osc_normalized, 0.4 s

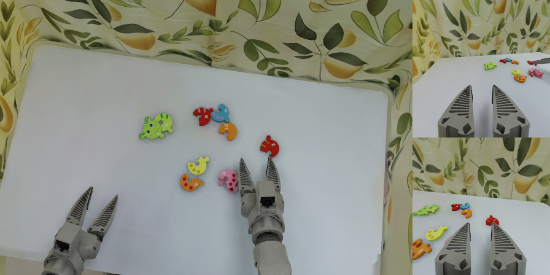R 504 -162 56, 83 12 -54, 15 -99 0, 63. L 373 216 74, 85 -17 -49, -20 -98 0, 59. Camera 227 -64 1247, 27 3 -96, 11 -99 0

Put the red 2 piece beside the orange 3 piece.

[0.096, -0.123, -0.006, -0.001, 0.002, -0.017, -0.07, 0.000, 0.000, 0.000, 0.000, 0.000, 0.000, -0.01]
